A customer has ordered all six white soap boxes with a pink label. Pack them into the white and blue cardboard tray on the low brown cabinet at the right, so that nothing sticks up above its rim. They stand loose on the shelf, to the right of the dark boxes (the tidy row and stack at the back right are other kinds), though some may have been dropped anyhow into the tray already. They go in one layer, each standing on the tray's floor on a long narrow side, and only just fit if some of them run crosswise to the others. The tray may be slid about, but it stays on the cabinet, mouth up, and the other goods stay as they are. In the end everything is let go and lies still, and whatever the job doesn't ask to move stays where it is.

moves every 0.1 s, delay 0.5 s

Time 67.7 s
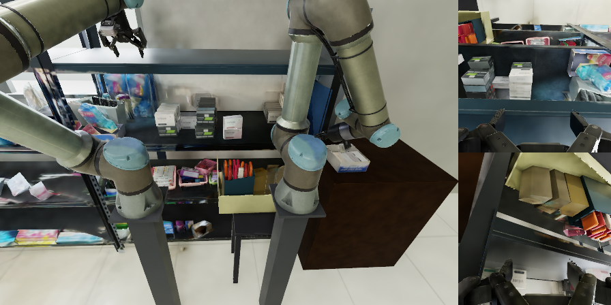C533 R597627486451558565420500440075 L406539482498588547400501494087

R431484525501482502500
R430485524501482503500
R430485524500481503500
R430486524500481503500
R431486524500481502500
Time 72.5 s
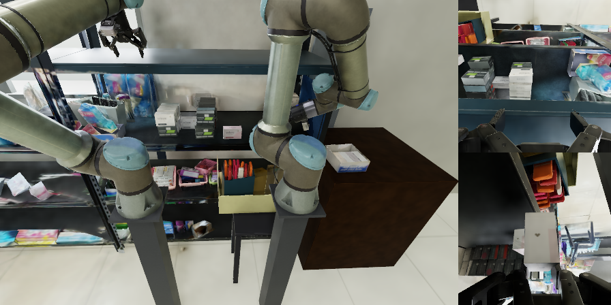C533 R551613492415548520479502402034 L406539482498588547400501494087

R575512490499493500490
R575512494499492500490
R575513502498490500490
R575513506498490500490
R574514514497489500490
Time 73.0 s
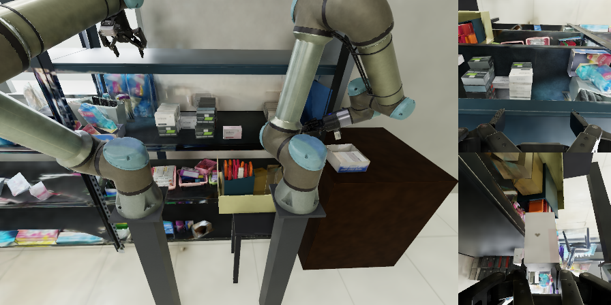C533 R584618481415549519480504402034 L406539482498588547400501494087

R572513518498489500490
R569514527498489500490
R566515533498490500490
R561517542498491500490
R557517546498492501490
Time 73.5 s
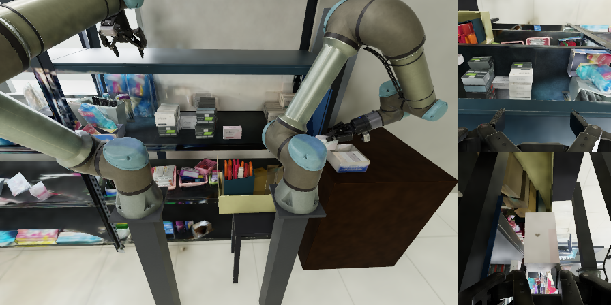C533 R619624481414550506494501400034 L406539482498588547400501494087

R546519544499493501490
R538520538499494501490
R521521523500496501490
R511521512
R502514503
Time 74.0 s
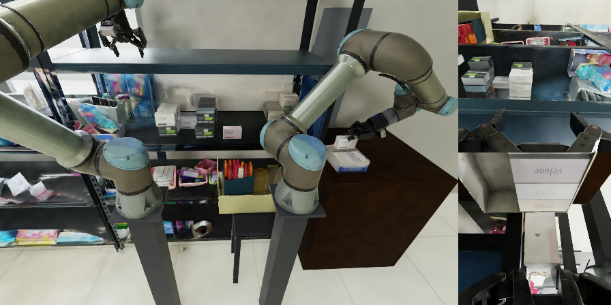C533 R650630495414551490510498401034 L406539482498588547400501494087

R501508502
R500502500
R499502500
hold
hold
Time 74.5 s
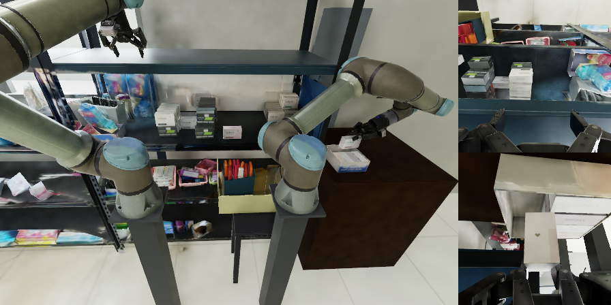C533 R663638508415550484517498401034 L406539482498588547400501494087

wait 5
R499500503500506500490
R499500506499512501490
R500501504499511501490
R501501502500505500490
R501503499
R500504500
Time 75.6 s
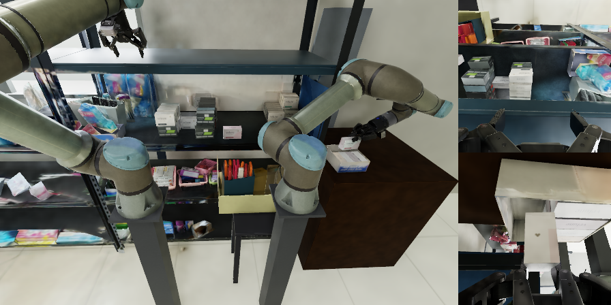C533 R663639508415549484517498401034 L406539482498588547400501494087

R501507500
R500511500
R500514499
R500514498
R500514497
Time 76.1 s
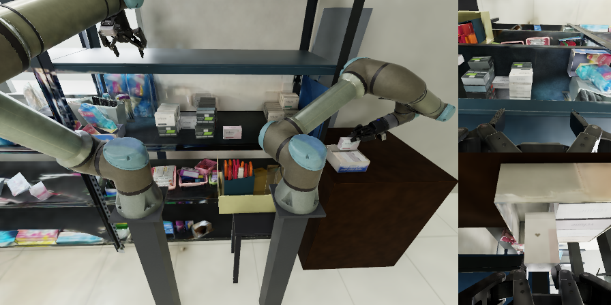C533 R663641510413549493506498400034 L406539482498588547400501494087

R500514496
R500514495
R500514495
R500514495
R500514496
